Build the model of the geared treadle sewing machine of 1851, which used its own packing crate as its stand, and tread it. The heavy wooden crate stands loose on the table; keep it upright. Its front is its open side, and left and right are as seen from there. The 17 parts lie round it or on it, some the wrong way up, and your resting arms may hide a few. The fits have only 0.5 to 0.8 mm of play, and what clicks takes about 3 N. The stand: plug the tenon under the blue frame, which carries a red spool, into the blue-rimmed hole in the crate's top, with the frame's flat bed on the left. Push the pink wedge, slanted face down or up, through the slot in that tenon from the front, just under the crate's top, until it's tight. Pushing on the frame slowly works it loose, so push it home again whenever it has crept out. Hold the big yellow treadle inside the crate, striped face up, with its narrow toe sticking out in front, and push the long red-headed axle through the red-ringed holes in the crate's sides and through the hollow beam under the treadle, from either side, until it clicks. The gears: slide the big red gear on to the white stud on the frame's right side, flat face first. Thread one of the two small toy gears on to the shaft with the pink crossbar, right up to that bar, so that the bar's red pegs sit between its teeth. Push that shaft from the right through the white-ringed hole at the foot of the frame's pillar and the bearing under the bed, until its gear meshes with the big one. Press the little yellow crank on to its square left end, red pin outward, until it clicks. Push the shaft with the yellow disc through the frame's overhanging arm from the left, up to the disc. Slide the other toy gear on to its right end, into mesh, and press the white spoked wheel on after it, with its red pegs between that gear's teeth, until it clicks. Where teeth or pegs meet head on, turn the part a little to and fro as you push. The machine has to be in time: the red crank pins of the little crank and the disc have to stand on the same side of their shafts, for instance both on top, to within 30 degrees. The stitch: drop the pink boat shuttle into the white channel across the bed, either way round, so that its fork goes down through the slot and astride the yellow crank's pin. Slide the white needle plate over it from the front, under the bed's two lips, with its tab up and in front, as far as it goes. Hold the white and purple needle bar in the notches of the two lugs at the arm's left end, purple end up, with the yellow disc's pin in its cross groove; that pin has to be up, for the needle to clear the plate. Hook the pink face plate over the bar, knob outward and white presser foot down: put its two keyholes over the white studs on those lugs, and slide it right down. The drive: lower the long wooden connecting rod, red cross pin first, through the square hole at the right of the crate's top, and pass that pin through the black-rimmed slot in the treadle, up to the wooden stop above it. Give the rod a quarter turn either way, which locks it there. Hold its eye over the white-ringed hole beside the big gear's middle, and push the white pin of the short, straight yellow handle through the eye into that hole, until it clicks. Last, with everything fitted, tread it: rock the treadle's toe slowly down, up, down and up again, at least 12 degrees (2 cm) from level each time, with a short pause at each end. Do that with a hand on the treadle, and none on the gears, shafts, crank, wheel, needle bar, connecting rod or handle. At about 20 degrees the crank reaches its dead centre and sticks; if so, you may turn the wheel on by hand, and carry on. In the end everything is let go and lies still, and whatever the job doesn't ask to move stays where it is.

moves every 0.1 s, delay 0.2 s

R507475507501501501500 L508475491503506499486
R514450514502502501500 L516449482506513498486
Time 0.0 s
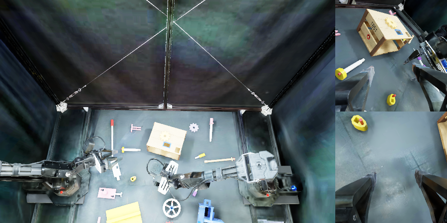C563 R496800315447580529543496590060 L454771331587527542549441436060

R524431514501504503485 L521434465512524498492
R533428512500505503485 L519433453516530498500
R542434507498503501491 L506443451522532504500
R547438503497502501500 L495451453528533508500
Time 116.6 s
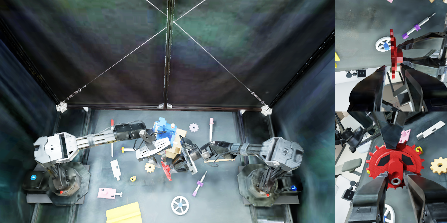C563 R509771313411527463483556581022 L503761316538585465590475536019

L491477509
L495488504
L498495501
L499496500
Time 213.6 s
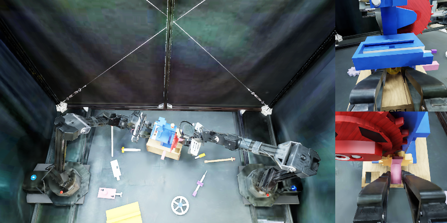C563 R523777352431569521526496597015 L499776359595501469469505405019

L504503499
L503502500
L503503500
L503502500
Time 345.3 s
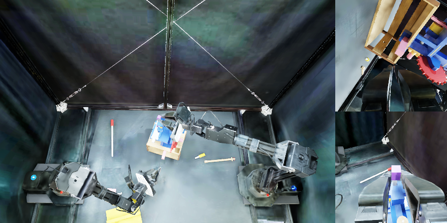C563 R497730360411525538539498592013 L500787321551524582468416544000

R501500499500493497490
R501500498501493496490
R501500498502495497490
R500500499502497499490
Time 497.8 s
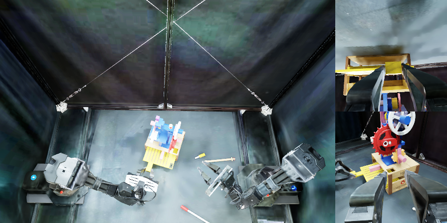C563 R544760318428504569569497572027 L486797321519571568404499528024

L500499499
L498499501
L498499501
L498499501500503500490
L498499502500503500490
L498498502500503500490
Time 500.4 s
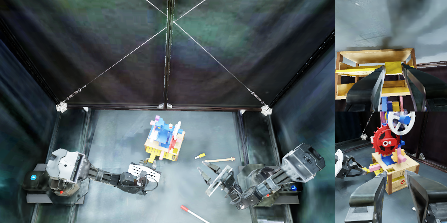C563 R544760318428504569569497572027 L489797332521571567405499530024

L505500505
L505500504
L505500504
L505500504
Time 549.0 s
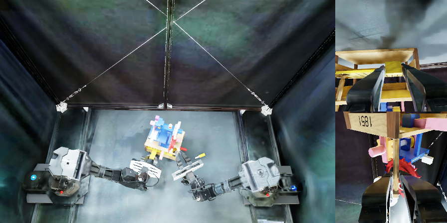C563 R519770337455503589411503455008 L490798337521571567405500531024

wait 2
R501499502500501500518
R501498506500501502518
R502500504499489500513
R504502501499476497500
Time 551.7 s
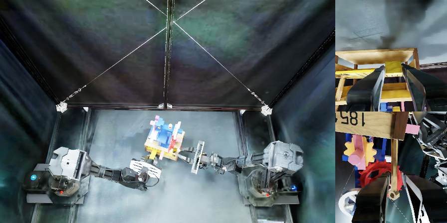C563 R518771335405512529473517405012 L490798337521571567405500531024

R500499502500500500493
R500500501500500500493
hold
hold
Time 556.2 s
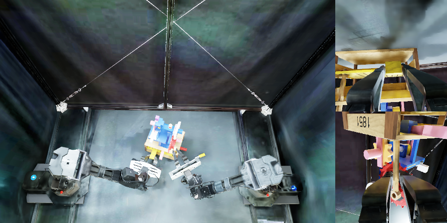C563 R516770338456513589412512454008 L490798337521571567405499531024

R512498495
R514496493499503500500
R513495497499503500500
R512495498
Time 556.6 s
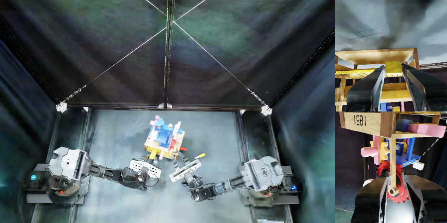C563 R516770335454512588413513452018 L490798337521571567405499531024

R511496498
R510497497
R509498497
R509497497
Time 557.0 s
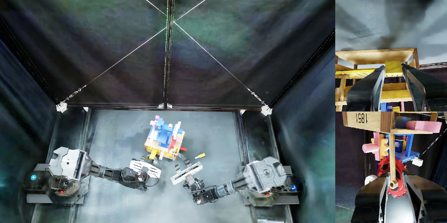C563 R517769332454513588413512453018 L490798337521571567405499531024

R509497499
R508496501
R507497504
R506497505
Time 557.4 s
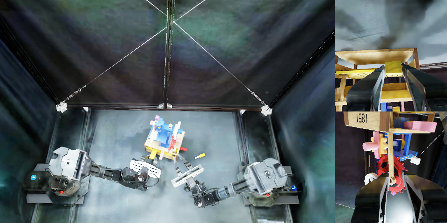C563 R518769329454513588413513452018 L490798337521571567405499531024

R507498506
R507498506
R506498505
R504499504
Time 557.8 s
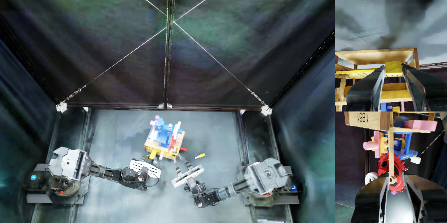C563 R518769329454513588413512453018 L490798337521571567405499531024

R503501503
R502501503
R501501502
hold
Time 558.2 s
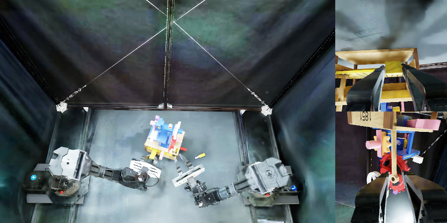C563 R519768330455513588412513454018 L490798337521571567405499531024

hold
hold
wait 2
R510492479499499501515
R520486459499499500515
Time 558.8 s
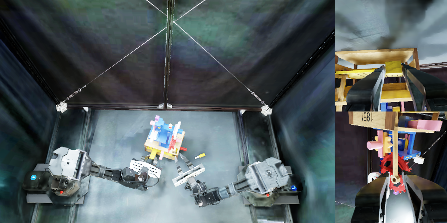C563 R520768330456513589412513454018 L490798337521571567405499531024

R534475449500498500509
R543469452
R528469476501491489500
R508474495503483479500
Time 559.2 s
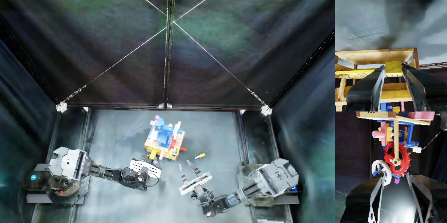C563 R528762319455513588412512454033 L490798337521571567405499531024

R482482510508477473500
R465486513512472472500
R459489512517470472500
R460488510520469474500
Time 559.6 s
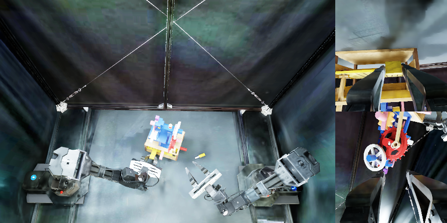C563 R529753316441521578431537438033 L490798337521571567405499531024

R465488507524469475500
R470488507527470476500
R476490505529471478500
R480490505530472479500
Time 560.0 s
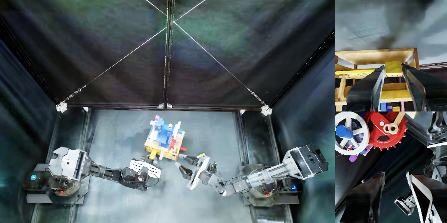C563 R517748321424525560473571435033 L490798337521571567405499531024

R486493505531473479500
R490493505532473480500
R495495506533473481500
R499496507533474481500
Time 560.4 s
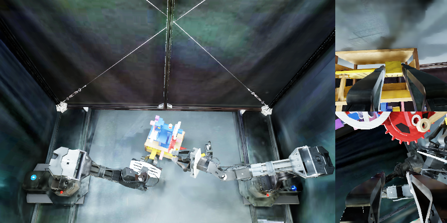C563 R512746324413527542513593465033 L490798337521571567405499531024

R504500508534474481500
R507501508533474481500
R512504510533474480500
R516506511534475480500
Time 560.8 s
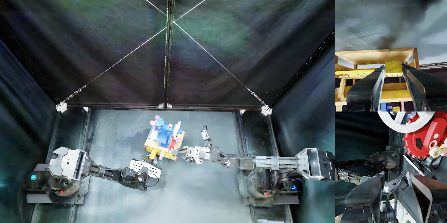C563 R514746327410535526539591514033 L490798337521571567405499531024

R522510513533474480500
R525511513532474479500
R531513514529473479500
R535514514528473478500
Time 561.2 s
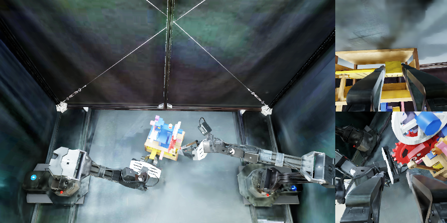C563 R522750331414549514546563563033 L490798337521571567405499531024

R541517515525472477500
R545517515524471476500
R552518514521470475500
R557518513519470474500
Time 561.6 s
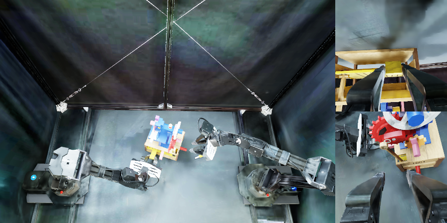C563 R537757337427567507530522593033 L490798337521571567405499531024

R562517511514468473500
R565516509511468472500
R556520508505470474500
R545525507502471475500
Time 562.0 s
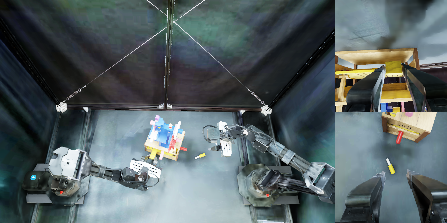C563 R559764342451587502492494599033 L490798337521571567405499531024

R507538506499482484500
R474549505497492493500
R462557500497497498500
R467561495497499499500
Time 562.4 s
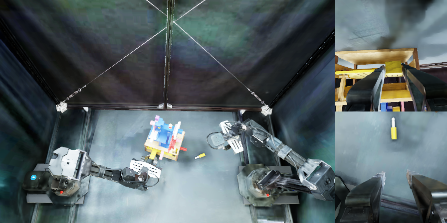C563 R571774345474597496462494592033 L490798337521571567405499531024

R479554492497501499500
R486546491497501499500
R492529493497501499500
R496515494497501499500
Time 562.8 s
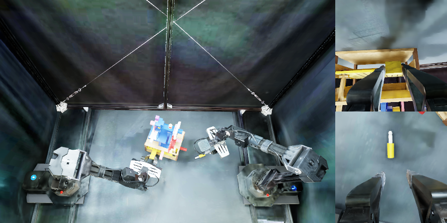C563 R561792345475597496460494591033 L490798337521571567405499531024

R498508495497501499500
R499506495497501498500
R499505495497500498500
R498505495
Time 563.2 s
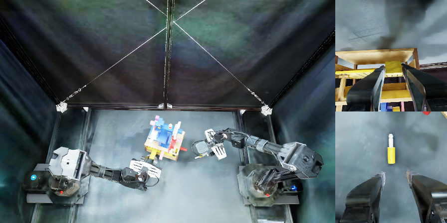C563 R560796345475597496461494592033 L490798337521571567405499531024

R497503497
R498501498
hold
R498499501
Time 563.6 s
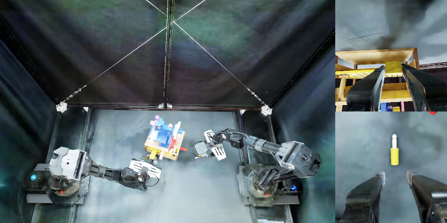C563 R560798343476597493460497592033 L490798337521571567405499531024

hold
hold
hold
hold
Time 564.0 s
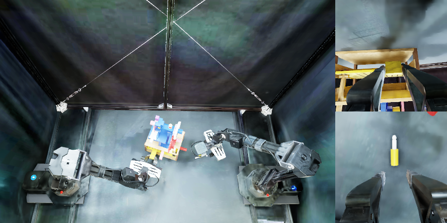C563 R559798343476597493460497592033 L490798337521571567405499531024

hold
R499509499
R498516498
R497518498
R500518496499500498500
R502516496
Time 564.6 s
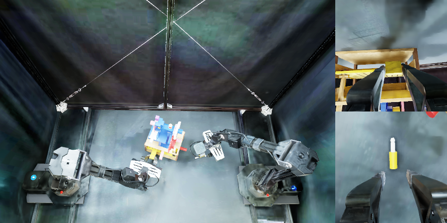C563 R558800344476597494461496592033 L490798337521571567405499531024

R502513496
R502510497
R502509497
R501509498
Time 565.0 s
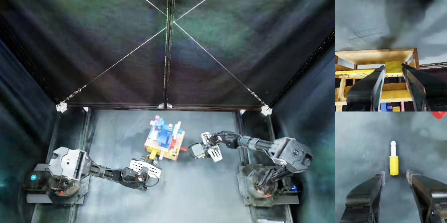C563 R557804343477597493462497592033 L490798337521571567405499531024

R500510498500499500500
R500509498
R502506497
R503504497
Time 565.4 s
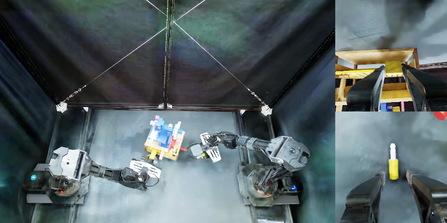C563 R556807343476597493462497592033 L490798337521571567405499531024

R504503497
R504502497
R504502498
R503502498
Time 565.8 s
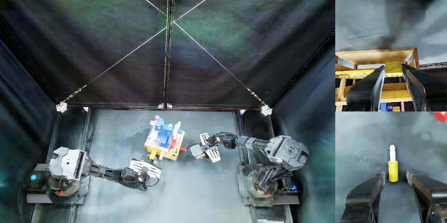C563 R556808343476597493462497592033 L490798337521571567405499531024

R502501499
hold
hold
hold
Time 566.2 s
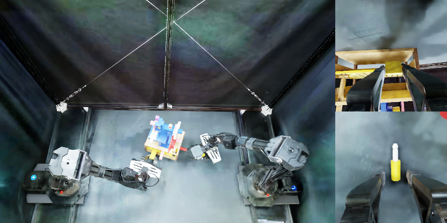C563 R557808343477597493461497592033 L490798337521571567405499531024

R499500500501500501473
R499499500500500501473
R499499500500500501485
R499499501500500500494
R500499501500501500494
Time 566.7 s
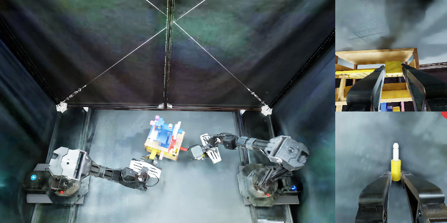C563 R557808343476597493461497592013 L490798337521571567405499531024

R499499501500501500494
hold
hold
hold
hold
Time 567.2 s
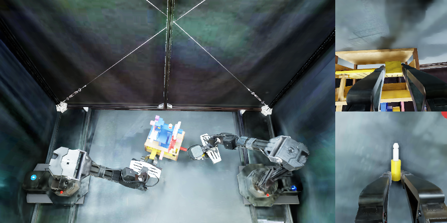C563 R557808343477597493461497592013 L490798337521571567405499531024

R499499501
R499499501
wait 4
R498482500500501500490
R496464499500502501490
R488444492500509500490
R481435485500516499490
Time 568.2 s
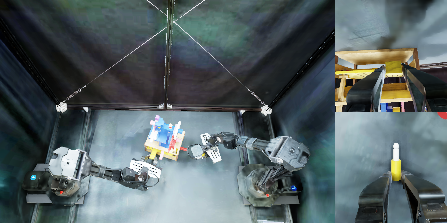C563 R556805343477597493463498593013 L490798337521571567405499531024

R475433477500524499490
R472433473501529499490
R469434473502532501490
R467436474502532503490
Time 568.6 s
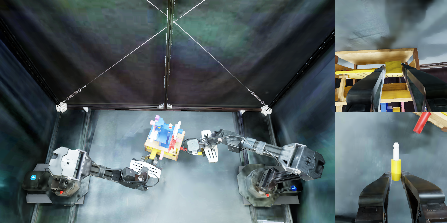C563 R550784337478597498489500599013 L490798337521571567405499531024

R462453484502524504490
R459469493501515504490
R472487500501506502490
R486495502
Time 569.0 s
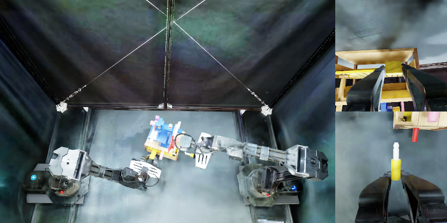C563 R538765328476597507526500597013 L490798337521571567405499531024

R495499502
R497499501
R497499500
R497499500
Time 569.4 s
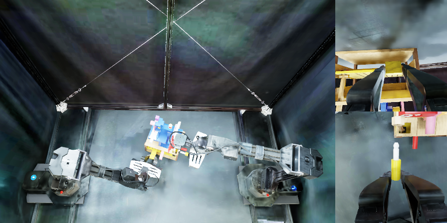C563 R534763328476597508530500595013 L490798337521571567405499531024

hold
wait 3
R497501503
R496501505500498500490
R495501506
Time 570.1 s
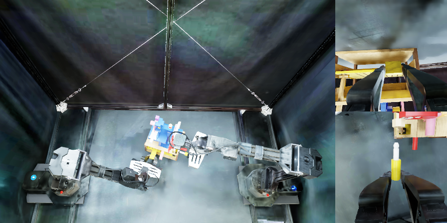C563 R533763329476597508530499595013 L490798337521571567405499531024

R496501506499498500490
R495500506
R494501506
R496500504
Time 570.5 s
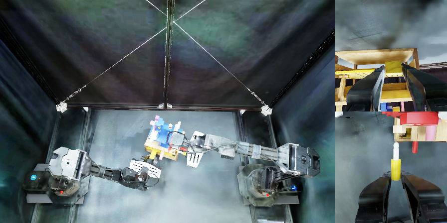C563 R531763329476597508528499596013 L490798337521571567405499531024

R499500503
R501500503
R502500503
R502500503
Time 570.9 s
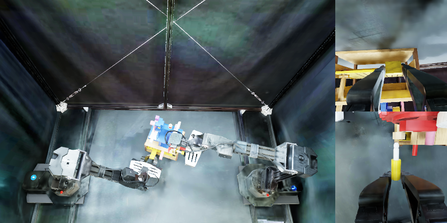C563 R530763330475597507527500596013 L490798337521571567405499531024

R502500502
hold
hold
hold
R499500501
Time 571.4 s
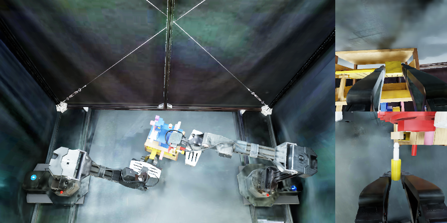C563 R530763331476597507527500596013 L490798337521571567405499531024

R498499502
R496499503
R496500502
R496501501
R496500501
R496499501
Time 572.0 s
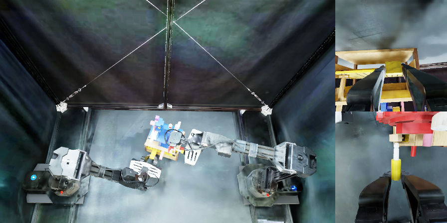C563 R529763331476597507527500596013 L490798337521571567405499531024

R495499502
R495499502
R496500501
R497500500
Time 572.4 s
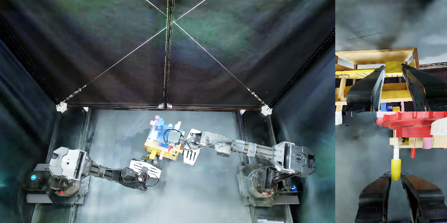C563 R528763332476597507527500596013 L490798337521571567405499531024

R498500500
hold
hold
hold
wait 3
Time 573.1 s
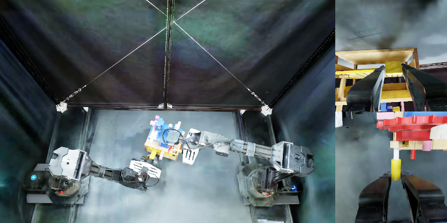C563 R527763332476597507527500596013 L490798337521571567405499531024

hold
hold
L500500501500500500514
L500500501500500500507
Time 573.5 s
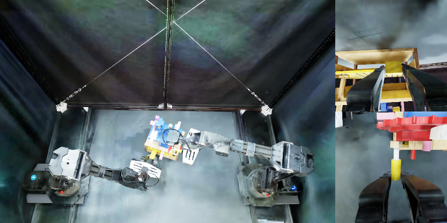C563 R527763332476597507527500596013 L490798337521571567405499531024

hold
hold
hold
hold
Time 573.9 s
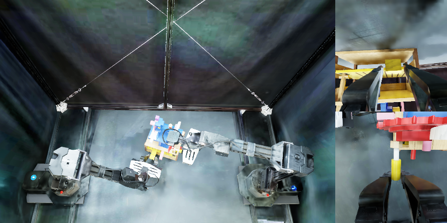C563 R527763332476597507527500596013 L490799337521571567405500531031

R501495503500499501490
R503491506501499502490
R503494508
R503496508500500500490
R502497506
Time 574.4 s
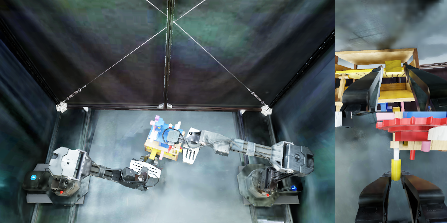C563 R527763333476597507526500597013 L490799337521571567405500531030

R501497503
hold
hold
hold
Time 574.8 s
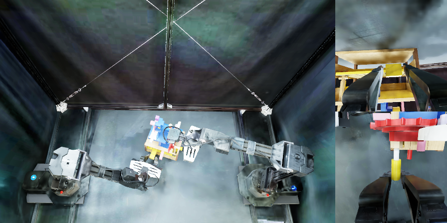C563 R528762334476597507526500597013 L490798337521571567405500531030

R499502501
R498505501499500499490
R498506501
R497504501
R497502501
R496501501
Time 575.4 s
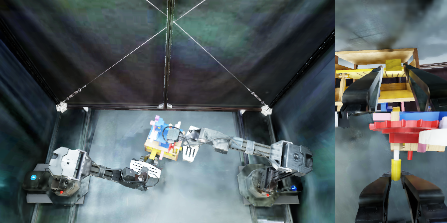C563 R527763335476597506526500597013 L490798337521571567405500531030

R500500500
hold
hold
hold
